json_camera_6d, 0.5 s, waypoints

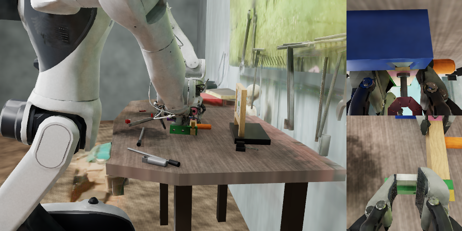R 20 7 1064, 5 28 96, 100 1 -6, 23. L 80 33 1192, -3 96 -29, 100 1 -5, 28. Camera 336, 0 -97 -24
{"right": {"position": [0.020, 0.007, 1.064], "rotation": [0.027, -0.960, 0.280, 0.998, 0.011, -0.056], "gripper": 0.023}, "left": {"position": [0.080, 0.033, 1.192], "rotation": [0.048, 0.290, 0.956, 0.998, 0.013, -0.055], "gripper": 0.028}}

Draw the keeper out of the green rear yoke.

{"right": {"position": [0.020, 0.004, 1.066], "rotation": [0.025, -0.960, 0.278, 0.998, 0.010, -0.055], "gripper": 0.000}, "left": {"position": [0.080, 0.036, 1.196], "rotation": [0.050, 0.284, 0.958, 0.998, 0.016, -0.057], "gripper": 0.000}}
